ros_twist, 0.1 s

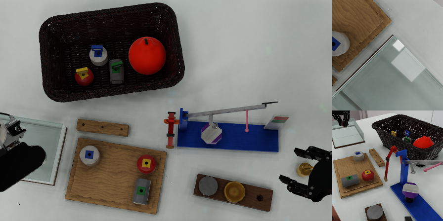R 249 -188 172, 39 66 -64, 86 -52 0, 51. L 302 349 109, 11 9 -99, -60 80 1, 20. Camera 93 41 1025, 29 0 -96, 1 -100 0

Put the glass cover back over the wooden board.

right_twist: {linear: {x: 0.000, y: 0.000, z: 0.000}, angular: {x: 0.00, y: 0.00, z: 0.00}}
right_gripper: {position: 0.052}
left_twist: {linear: {x: -0.025, y: -0.119, z: 0.011}, angular: {x: 0.00, y: 0.00, z: 0.00}}
left_gripper: {position: 0.000}
